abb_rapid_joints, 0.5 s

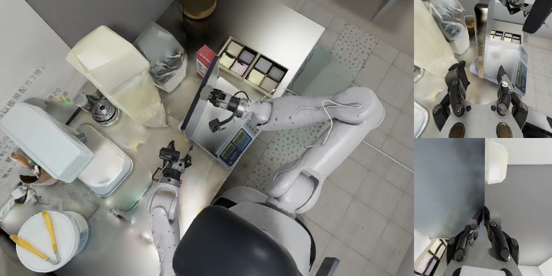R joints -69 29 39 -130 -89 44 12, 431 -379 335, 98 21 -4, 4 1 100, 3. L joints 61 -86 -47 -104 62 -18 -39, 389 -180 247, 35 -90 -25, -93 -37 4, 65. Camera 201 -83 1214, 13 -18 -98, -82 -57 0
T_ROB_R: MoveAbsJ [-69.5,28.6,38.6,-129.5,-89.4,44.0,11.5], vmax, fine, tool0;
T_ROB_R: g_MoveTo 2.9;
T_ROB_L: MoveAbsJ [61.5,-85.6,-46.6,-104.0,61.5,-17.9,-39.3], vmax, fine, tool0;
T_ROB_L: g_MoveTo 64.9;

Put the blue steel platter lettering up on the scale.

T_ROB_R: MoveAbsJ [-69.4,28.6,38.5,-129.5,-89.4,43.9,11.5], vmax, fine, tool0;
T_ROB_R: g_MoveTo 0.0;
T_ROB_L: MoveAbsJ [58.6,-89.5,-44.3,-97.3,65.4,-17.8,-36.1], vmax, fine, tool0;
T_ROB_L: g_MoveTo 57.3;
